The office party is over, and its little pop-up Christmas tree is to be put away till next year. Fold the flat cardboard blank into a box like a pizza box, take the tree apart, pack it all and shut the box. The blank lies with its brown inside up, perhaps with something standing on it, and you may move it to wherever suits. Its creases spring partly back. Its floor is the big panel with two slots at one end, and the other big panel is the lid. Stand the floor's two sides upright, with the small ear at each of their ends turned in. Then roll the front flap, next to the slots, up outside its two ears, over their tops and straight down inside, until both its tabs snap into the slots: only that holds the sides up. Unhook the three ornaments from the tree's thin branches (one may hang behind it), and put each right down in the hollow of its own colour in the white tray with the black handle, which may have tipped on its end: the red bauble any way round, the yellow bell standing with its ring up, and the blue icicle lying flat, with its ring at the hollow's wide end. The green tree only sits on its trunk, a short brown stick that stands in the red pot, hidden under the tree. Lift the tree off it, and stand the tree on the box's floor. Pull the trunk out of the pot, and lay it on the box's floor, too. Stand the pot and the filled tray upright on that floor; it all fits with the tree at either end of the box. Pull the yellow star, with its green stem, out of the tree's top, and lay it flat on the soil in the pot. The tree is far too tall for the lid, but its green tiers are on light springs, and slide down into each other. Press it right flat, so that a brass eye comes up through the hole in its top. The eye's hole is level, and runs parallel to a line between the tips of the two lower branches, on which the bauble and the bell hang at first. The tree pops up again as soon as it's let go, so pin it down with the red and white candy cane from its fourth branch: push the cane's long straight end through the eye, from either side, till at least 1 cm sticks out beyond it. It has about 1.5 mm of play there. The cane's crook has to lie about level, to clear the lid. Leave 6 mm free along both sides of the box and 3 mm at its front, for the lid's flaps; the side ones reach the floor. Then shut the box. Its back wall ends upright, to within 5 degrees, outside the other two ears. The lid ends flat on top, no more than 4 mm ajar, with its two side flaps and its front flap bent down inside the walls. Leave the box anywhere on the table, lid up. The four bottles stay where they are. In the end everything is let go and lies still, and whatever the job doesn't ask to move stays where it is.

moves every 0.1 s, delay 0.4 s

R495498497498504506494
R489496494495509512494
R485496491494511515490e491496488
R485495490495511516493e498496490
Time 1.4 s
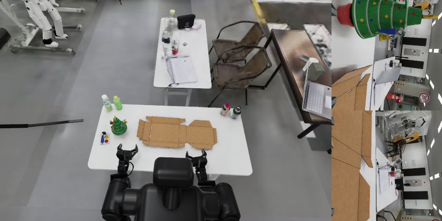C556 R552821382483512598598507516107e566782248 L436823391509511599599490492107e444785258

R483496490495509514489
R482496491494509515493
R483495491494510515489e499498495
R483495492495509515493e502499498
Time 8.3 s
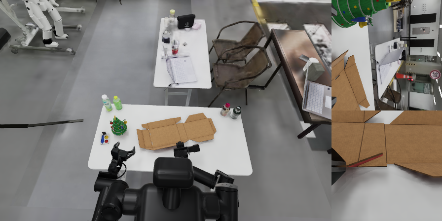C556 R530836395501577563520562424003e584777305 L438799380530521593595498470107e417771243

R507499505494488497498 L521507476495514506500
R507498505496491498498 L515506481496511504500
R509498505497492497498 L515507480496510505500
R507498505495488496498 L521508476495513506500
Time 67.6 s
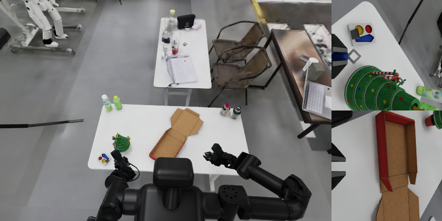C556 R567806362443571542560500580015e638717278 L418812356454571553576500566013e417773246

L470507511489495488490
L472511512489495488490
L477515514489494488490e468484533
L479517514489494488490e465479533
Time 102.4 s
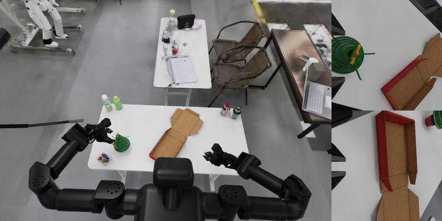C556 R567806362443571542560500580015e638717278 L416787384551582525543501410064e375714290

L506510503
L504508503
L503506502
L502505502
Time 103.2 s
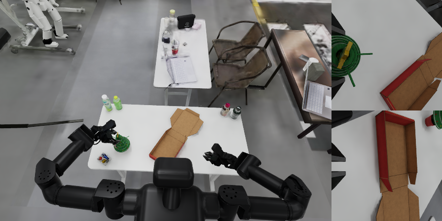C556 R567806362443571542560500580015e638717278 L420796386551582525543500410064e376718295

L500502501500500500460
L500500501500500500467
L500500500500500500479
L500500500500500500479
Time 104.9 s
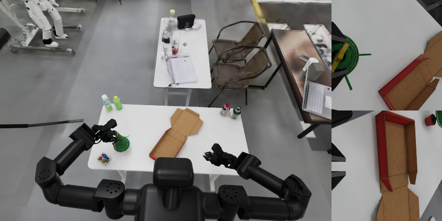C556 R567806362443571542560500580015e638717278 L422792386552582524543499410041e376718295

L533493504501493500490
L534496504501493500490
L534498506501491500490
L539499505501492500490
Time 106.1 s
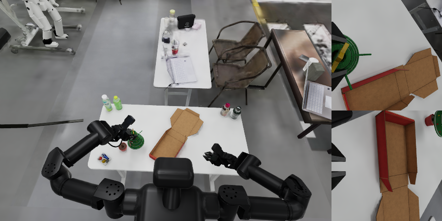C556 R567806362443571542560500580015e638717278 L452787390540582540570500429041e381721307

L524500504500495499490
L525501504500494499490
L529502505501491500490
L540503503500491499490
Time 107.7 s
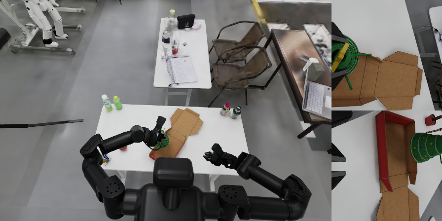C556 R567806362443571542560500580015e638717278 L498793394519582554594501465041e409742334

L514503501500496500490
L512502501500497499490
L509502502500497499490
L507502502
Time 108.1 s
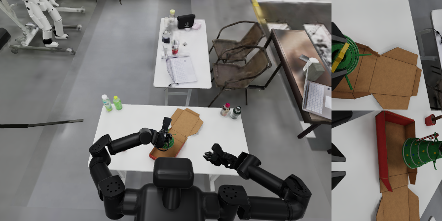C556 R567806362443571542560500580015e638717278 L505795394515582555596501472041e416747336

L507501501500498500490e506495506
L507500501e506494507
L507499502501498501490
L504499503
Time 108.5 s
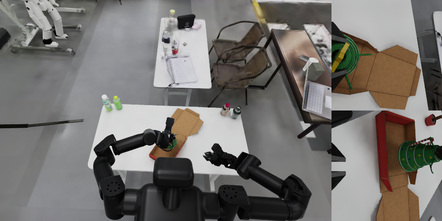C556 R567806362443571542560500580015e638717278 L509797394514582555597500475041e421748337

L503499501
L500498501
L500498501
L500498501
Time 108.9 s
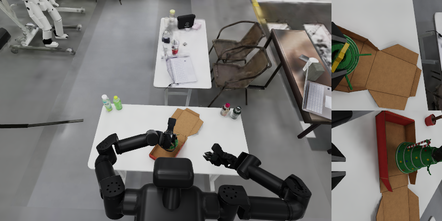C556 R567806362443571542560500580015e638717278 L511797394512582555598500478041e423748339

L500498501
hold
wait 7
L501512498
L503523495
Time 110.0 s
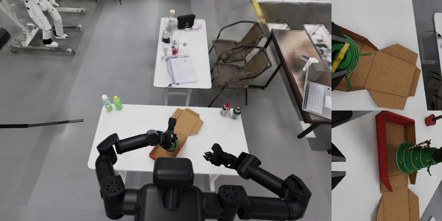C556 R567806362443571542560500580015e638717278 L511797394512582556598500478041e424748339

L503521493
L502519494
L501518498
L500521496
L501514497
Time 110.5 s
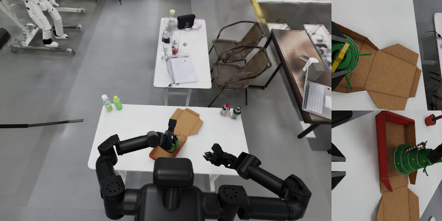C556 R567806362443571542560500580015e638717278 L512802393512582556598501478041e424750338

L501511498e501498501
L501511498e500498502
L500510499
L499508500
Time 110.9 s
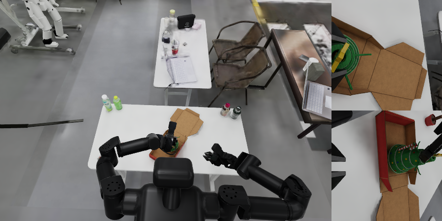C556 R567806362443571542560500580015e638717278 L512808393512582556598501478041e425752337

L500508499
L500509498
L501510498
L501507498499500500525
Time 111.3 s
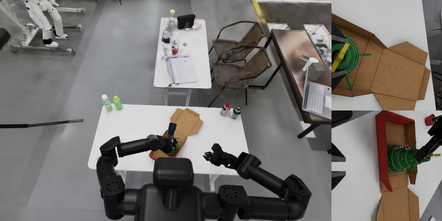C556 R567806362443571542560500580015e638717278 L512811393512582556598500478041e425752337

L501504498499500500525
L501503498500500500521
L500503498500500500506
L500503497
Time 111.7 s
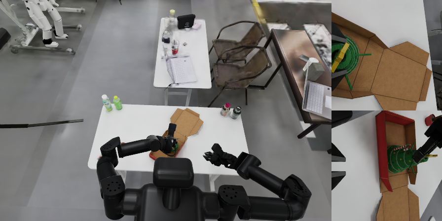C556 R567806362443571542560500580015e638717278 L512813393512582556598500479044e425752337

L500503498
L499503498
L499502499
hold
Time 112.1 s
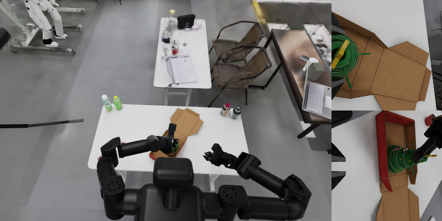C556 R567806362443571542560500580015e638717278 L512813393512582556598500479066e425752337

hold
hold
hold
hold
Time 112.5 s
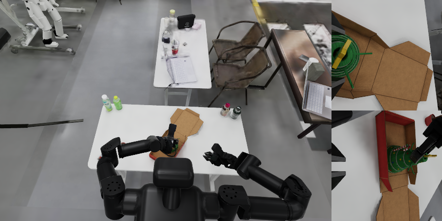C556 R567806362443571542560500580015e638717278 L512814393512582556598500479066e424752336

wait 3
L499490493
L498480486
L489470478503499500500
L479464473505497500500
L472477476507496500500
L469490483508496500500
L465498483508495500500
L477500488505496500500
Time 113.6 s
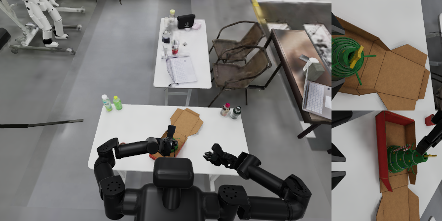C556 R567806362443571542560500580015e638717278 L507803385510580559598502481066e418752334

L477502488504497501494e481495487
L471499489507496500494e477494482
L463501486508495501500
L476503488504496501500
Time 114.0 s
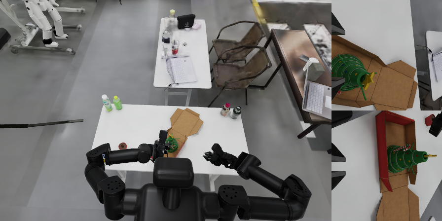C556 R567806362443571542560500580015e638717278 L495800380507573568599503487066e406751326

L477503488504496501500
L471499489507496500500
L463503485507495501500
L475503489504496500500
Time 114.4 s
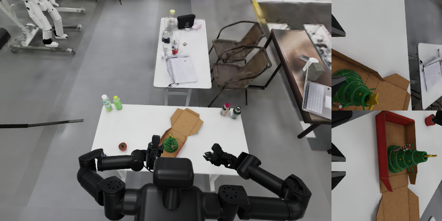C556 R567806362443571542560500580015e638717278 L484800376502566575600505493060e398749318

L477504488504496500495
L471500488507496500495
L464504484507495501500
L475504488504496501500
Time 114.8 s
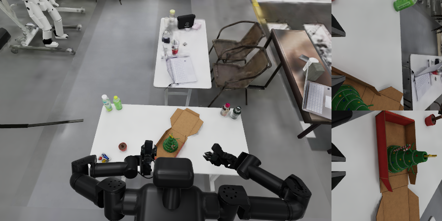C556 R567806362443571542560500580015e638717278 L472799373497558581600506499060e391747310

L476508490504497501500
L470507493508496500500
L462513490507494501500e492498476
L476511493504496501500e496501483
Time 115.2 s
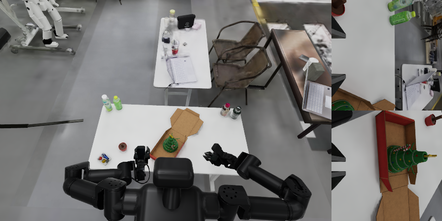C556 R567806362443571542560500580015e638717278 L461799369492549587600506506056e386745302

L478517498504496501494
L476520503507495500494
L472526502507494501500
L483519500505497500500
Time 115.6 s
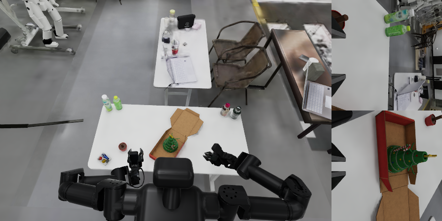C556 R567806362443571542560500580015e638717278 L449802367487540591599506512056e383744296

L484520502505497500500
L480524506507496500500
L478528506507495501500
L485520504505496501500e512520492
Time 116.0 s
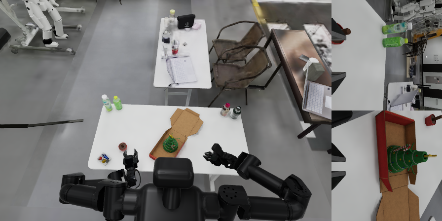C556 R567806362443571542560500580015e638717278 L440809368481530593598504518050e385748293

L488516503505497500495e511518491
L487515503505496500495
L488515503503497500500
L491511503503498500500
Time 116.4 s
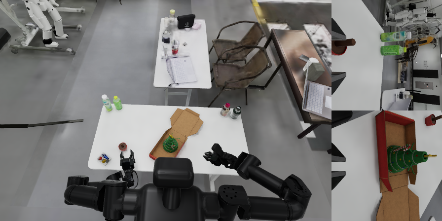C556 R567806362443571542560500580015e638717278 L433817371477521595597503523050e389755292

L492509502503498500500
L495508502
L496506502502499500500e507509493
L496505502502498500500e507510492
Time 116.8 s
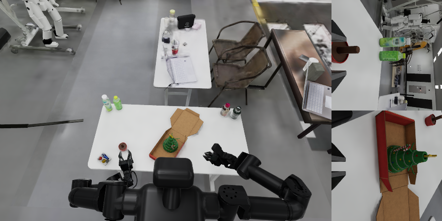C556 R567806362443571542560500580015e638717278 L428822372473515595596501527046e392760291

L495507500
L496506501502499500500
L497504501
hold
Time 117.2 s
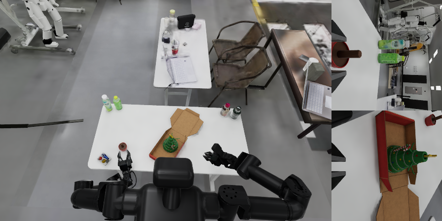C556 R567806362443571542560500580015e638717278 L426825373471513595596501529046e395763289

hold
hold
hold
hold
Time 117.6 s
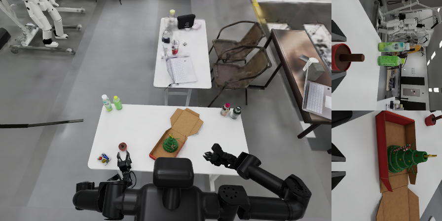C556 R567806362443571542560500580015e638717278 L424827373471511595596501529046e396765288

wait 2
L498501511
L496503520
L496500521
L497500517
L497500514
L496500512
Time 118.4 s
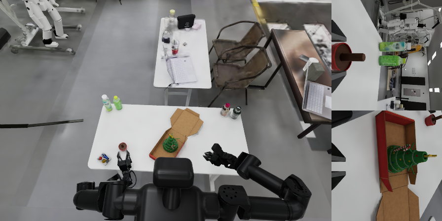C556 R567806362443571542560500580015e638717278 L424828377471511595596500529046e397766289

L497500510
L498500507
L498499507
L498500508
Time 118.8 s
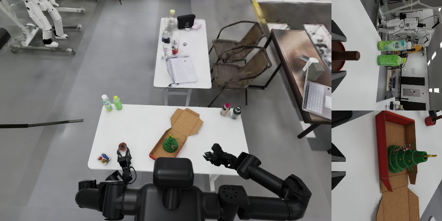C556 R567806362443571542560500580015e638717278 L423828382471511595596500529046e399767291

L498500509
L498500508
L498499505500499500461
L499499502500499500461
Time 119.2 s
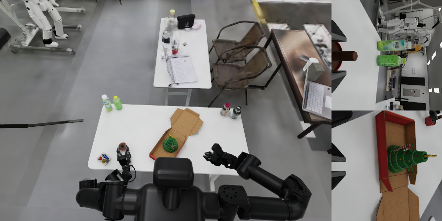C556 R567806362443571542560500580015e638717278 L422828385471511595596500529046e399767292

L500499501500500500473
L500499501500500500490
L500499501500500500491
L500499501500500500491
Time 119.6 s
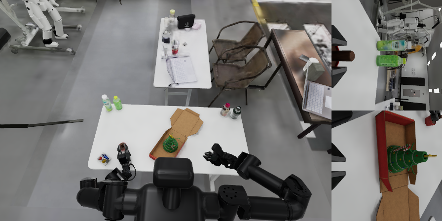C556 R567806362443571542560500580015e638717278 L421829387470511595595500530017e400767293

hold
hold
hold
hold
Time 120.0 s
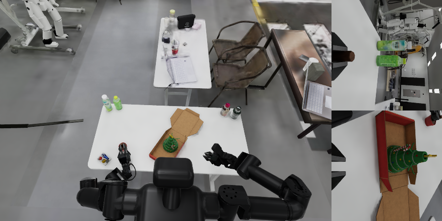C556 R567806362443571542560500580015e638717278 L422829387470511595595500530017e399767293

L499490500
L499480500
L500474500
L501475500
L505472499495500498490
L509468498489499495490
L521475496486499493490
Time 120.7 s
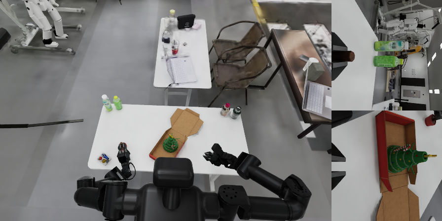C556 R567806362443571542560500580015e638717278 L421822387470511595595500530017e395762293

L530487495484499493490
L535495494483500492490
L533495495484499492490
L533495494484499493490
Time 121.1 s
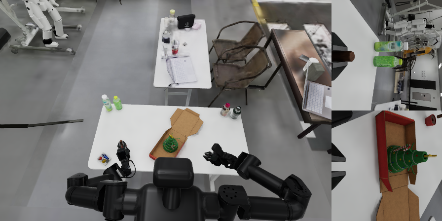C556 R567806362443571542560500580015e638717278 L425813385469527591595500532017e388753294

L535495495484499493490
L535495496484499492490
L535495496484499492490
L534495496484499492490
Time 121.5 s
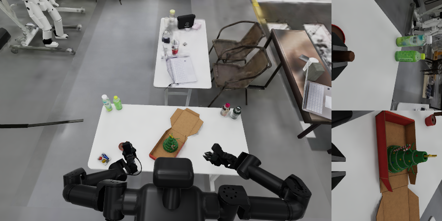C556 R567806362443571542560500580015e638717278 L437813381471553579594500535017e387750298

L535495497485499492490
L534495497485498492490
L535496496485497492490
L534498497488493492490
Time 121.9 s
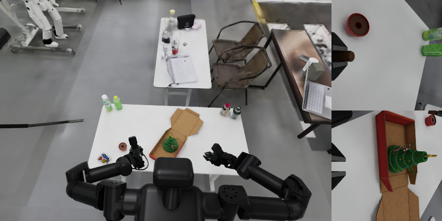C556 R567806362443571542560500580015e638717278 L451814377475575561593501537017e390751304

L534501496490489491490
L532505496491488491490
L531506497491488492490
L531511494490487491490e523504521
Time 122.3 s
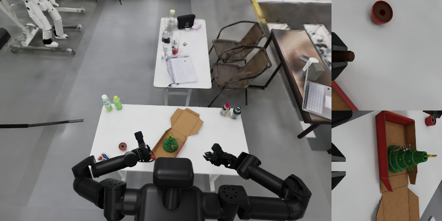C556 R567806362443571542560500580015e638717278 L464813373482590541590499543017e397753313

L531511495491488491490
L531513494490488491490
L532513492490487490490
L530512493491487491490e520505511
